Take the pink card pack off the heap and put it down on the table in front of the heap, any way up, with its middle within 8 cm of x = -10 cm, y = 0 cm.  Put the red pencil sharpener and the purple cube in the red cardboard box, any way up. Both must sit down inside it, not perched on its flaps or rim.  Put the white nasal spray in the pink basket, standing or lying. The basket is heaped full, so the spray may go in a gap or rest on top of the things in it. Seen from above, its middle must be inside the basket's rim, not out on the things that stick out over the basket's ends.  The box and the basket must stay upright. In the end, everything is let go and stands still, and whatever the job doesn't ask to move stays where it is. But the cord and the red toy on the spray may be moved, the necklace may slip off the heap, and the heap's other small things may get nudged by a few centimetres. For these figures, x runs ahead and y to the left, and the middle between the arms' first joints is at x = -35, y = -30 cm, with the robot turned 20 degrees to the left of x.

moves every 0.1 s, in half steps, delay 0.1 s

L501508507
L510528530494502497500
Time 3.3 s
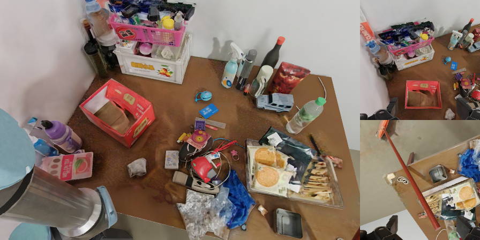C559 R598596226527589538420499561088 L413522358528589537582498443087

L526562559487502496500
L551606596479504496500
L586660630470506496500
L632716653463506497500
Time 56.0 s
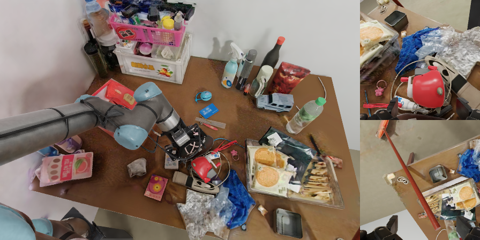C559 R598596226527589538420499561088 L516675316550581469420530448087

L521532487
L520530489
L518528487
L517526489
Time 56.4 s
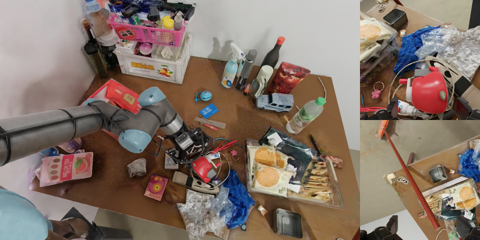C559 R598596226527589538420499561088 L519678315550581469420529448087

L515524490
L514520491
L511516491
L510516493
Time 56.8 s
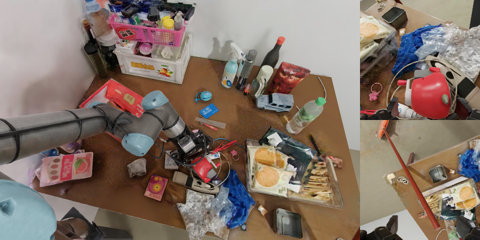C559 R598596226527589538420499561088 L521681314550581469420529448087

L510514493
L510514493
L508512494
L507512493
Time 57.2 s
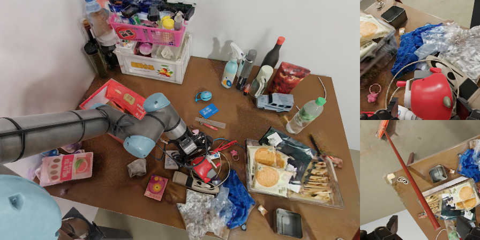C559 R598596226527589538420499561088 L522683313550581469420529448087

L507510493
L506510494
L506508494
L506508494
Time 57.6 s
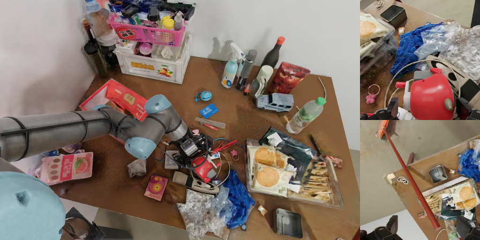C559 R598596226527589538420499561088 L522684313550581469420529448087

L504506496
L504506496
L506506497
L506506497
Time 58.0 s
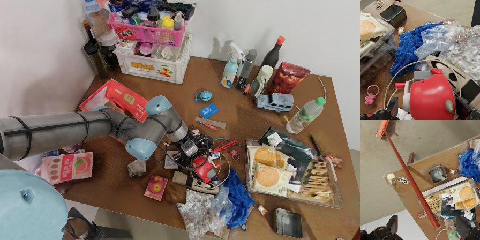C559 R598596226527589538420499561088 L523685312550581469420529448087

L507508496
L506508494
L504506496
L504506496
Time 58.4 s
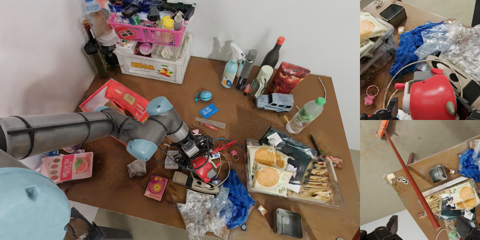C559 R598596226527589538420499561088 L523686312550581469420529448087

L504506496
L503504497
L503502497
hold
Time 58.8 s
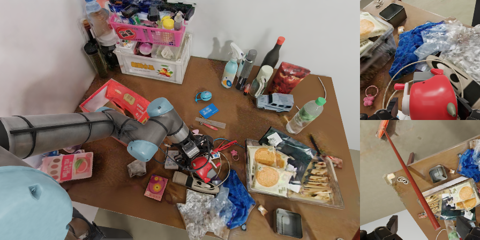C559 R598596226527589538420499561088 L524687312550581469420529448087

hold
hold
L501500499499502499460
L501500499499502499460
L500498500499502499460
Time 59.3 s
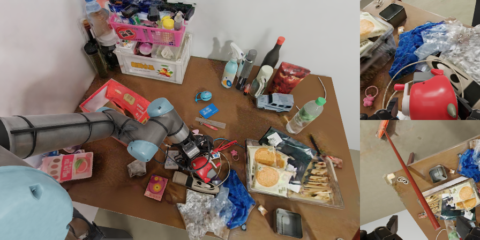C559 R598596226527589538420499561088 L524687312550580468420529448087

hold
L499498501500500500460
L500496503500500500460
L500484503500500500460
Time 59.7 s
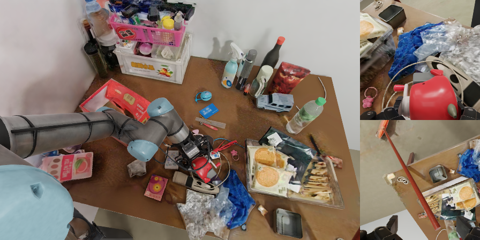C559 R598596226527589538420499561088 L524687311550580468420529448074

L500472503
L500462503
L500454503
L500450503
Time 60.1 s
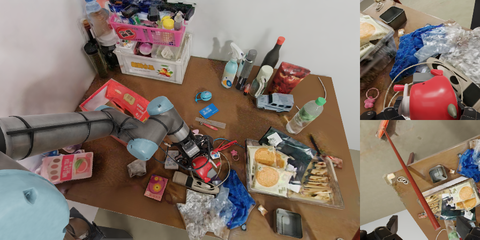C559 R598596226527589538420499561088 L524684311550580467420529448074

L500450503
L500448503
L500448503
L500448503
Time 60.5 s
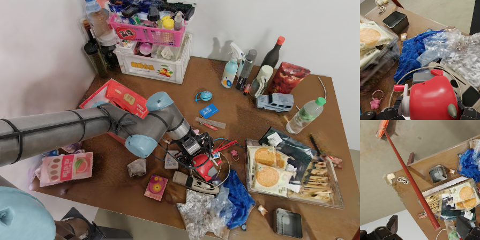C559 R598596226527589538420499561088 L524678311550580467420529448074

L501448501
L501448501
L501446501
L500456500
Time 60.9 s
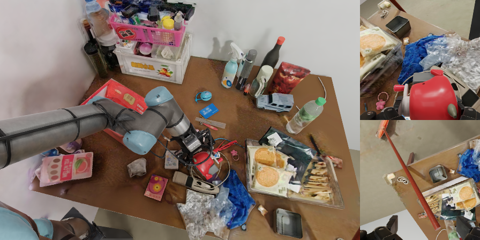C559 R598596226527589538420499561088 L524672311550580467420529448074

L500456500
L500456500
L500454503
L500450503
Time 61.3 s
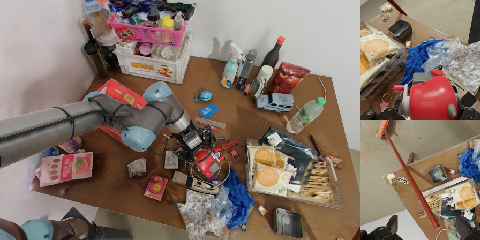C559 R598596226527589538420499561088 L524667311550580467420529448074

L500448503
L500446503
L501458501
L500470500
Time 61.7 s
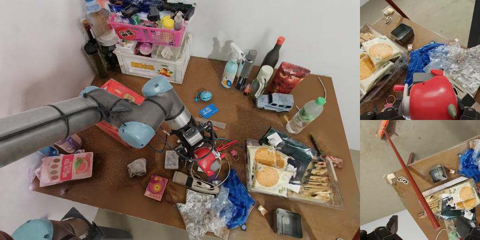C559 R598596226527589538420499561088 L524662311550580467420529448074

L500480500
L500488500
L501492501
L500494503
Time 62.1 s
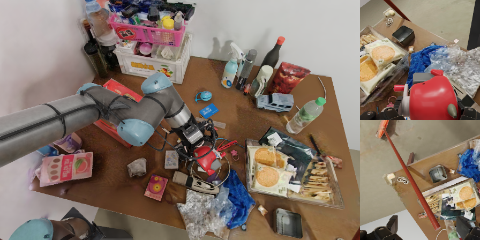C559 R598596226527589538420499561088 L524660311550580467420529448074

L500496503
L500496503
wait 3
L497498506501498501490
L489498517500492506490
L476500535496482513490
L459500558492470523490
L440500581486458531490
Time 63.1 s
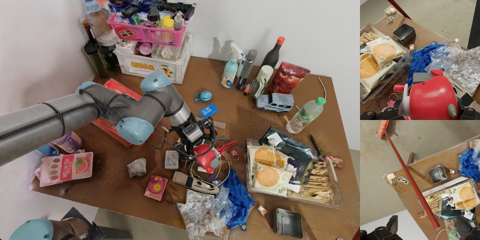C559 R598596226527589538420499561088 L522659314549581469421526444074

L419498602482446541490
L399498619478434548490
L376494634476424555490
L357488642476414561490
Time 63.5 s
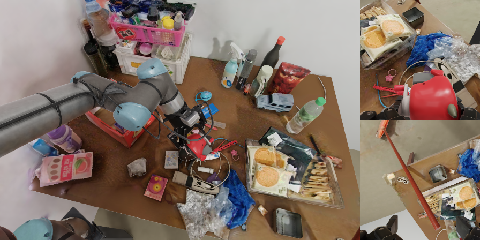C559 R598596226527589538420499561088 L512659327541587473433509426074

L335482647475406565490
L316474647475398568490
L297466643476394569490
L283456634479390572490
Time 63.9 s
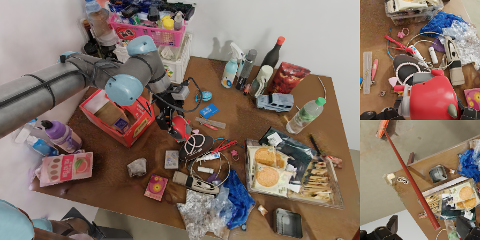C559 R598596226527589538420499561088 L493656345526594477468486406074

L274448623482388572490
L267442610485390572490
L266436595486392571490
L269432581489396568490
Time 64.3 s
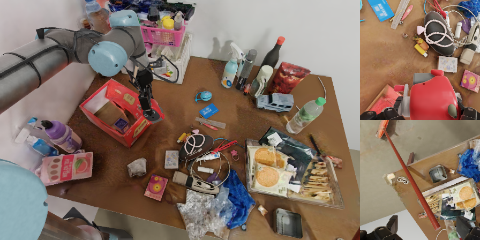C559 R598596226527589538420499561088 L466650359507597478519477405074

L277428566492402565490
L290428554495408562490
L306430542496418558490
L326436531497428551490
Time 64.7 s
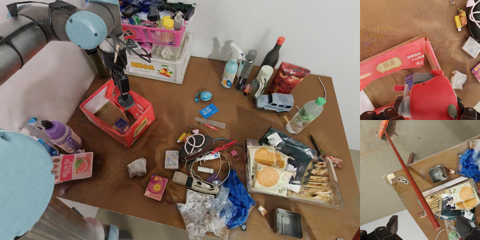C559 R598596226527589538420499561088 L439641367491596474560484421074

L352442522499438544490
L381452515500452537490
L414466510500464525490
L445478505500478517490
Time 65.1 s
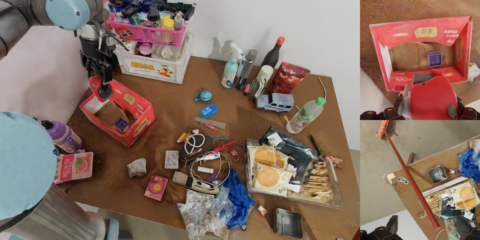C559 R598596226527589538420499561088 L424635370482594470578495437074

L469488503500488508490
L484496502500494506490
L493498501
L496500501
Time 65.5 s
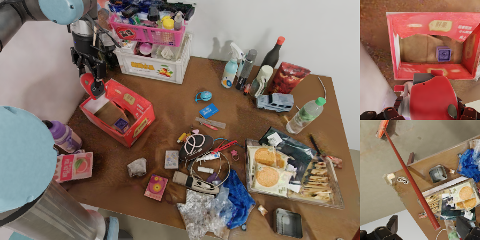C559 R598596226527589538420499561088 L419633370479593469582499443074

hold
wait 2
L500514500
L500526500
L500538500
